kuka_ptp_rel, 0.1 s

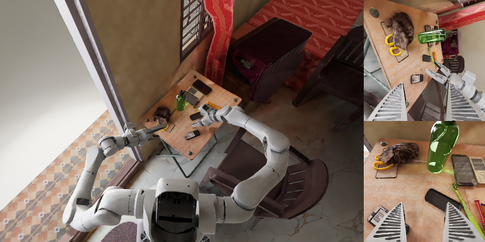R joints 32 -48 -103 -90 66 -34 16, 629 -87 62, 34 45 -82, 85 -53 7, 92. L joints 71 42 -17 -124 -145 40 47, 462 131 177, 55 -66 -51, 28 -43 86, 92. Camera -123 -3 1322, 50 1 -86, 7 -100 3

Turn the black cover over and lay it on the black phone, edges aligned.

R: PTP_REL {A1 -2.58, A2 -0.47, A3 2.97, A4 -0.46, A5 2.55, A6 -0.98, A7 -4.04}
R: GRIP(105.0)
L: PTP_REL {A1 -2.52, A2 -0.26, A3 2.79, A4 3.68, A5 -2.02, A6 0.40, A7 -0.97}
L: GRIP(85.9)
